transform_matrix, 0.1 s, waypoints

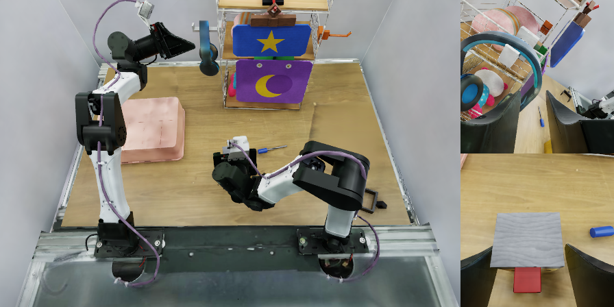R 265 -15 53, 94 11 -32, 11 -99 -2, 80. L 528 110 303, 25 -95 20, -81 -9 58, 31. Camera -167 -19 861, 49 2 -87, -1 -100 -2
right matrix: 0.324 0.111 0.939 0.265 0.019 -0.994 0.111 -0.015 0.946 -0.018 -0.324 0.053; gripper: 0.080
left matrix: 0.532 -0.808 0.253 0.528 0.309 -0.093 -0.947 0.110 0.789 0.581 0.200 0.303; gripper: 0.031

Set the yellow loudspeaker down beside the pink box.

right matrix: 0.312 0.120 0.942 0.272 0.024 -0.993 0.119 -0.012 0.950 -0.015 -0.313 0.056
left matrix: 0.536 -0.806 0.251 0.528 0.309 -0.089 -0.947 0.110 0.785 0.585 0.201 0.303
